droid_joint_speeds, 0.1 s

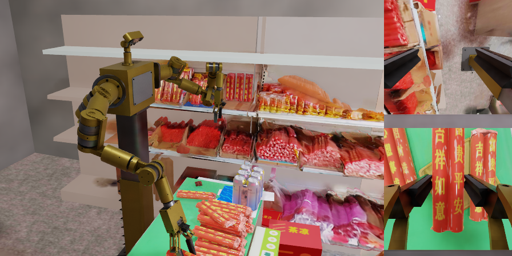R joints -42 13 27 -66 80 53 18, 566 -702 71, 36 -8 -93, -22 -98 0, 55. L joints 34 50 -63 -113 -78 135 -68, 348 476 222, -1 -2 -100, -2 -100 2, 91. Camera 932 -1680 984, -32 88 -34, 94 34 0

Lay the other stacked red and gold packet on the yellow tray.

[-0.06, 0.08, 0.00, 0.09, 0.00, -0.10, -0.04, 0.53, 0.00, 0.00, 0.00, 0.00, 0.00, 0.00, 0.00, 0.00]
